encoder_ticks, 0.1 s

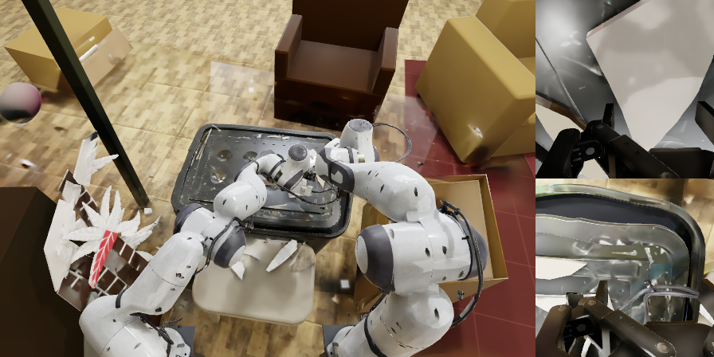R joints 31 4 -30 -128 3 132 -88, 535 -310 185, 1 0 -100, -100 9 -1, 88. L joints -39 67 2 -57 7 142 -26, 691 -186 19, 32 -11 -94, 32 95 0, 80. Camera -95 -40 1177, 56 0 -83, -1 -100 -1
2403,2097,1709,593,2084,3553,1050,88,1608,2805,2067,1401,2129,3668,1750,80

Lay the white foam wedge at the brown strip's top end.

2403,2097,1709,593,2084,3552,1050,88,1608,2786,2067,1382,2130,3668,1750,80
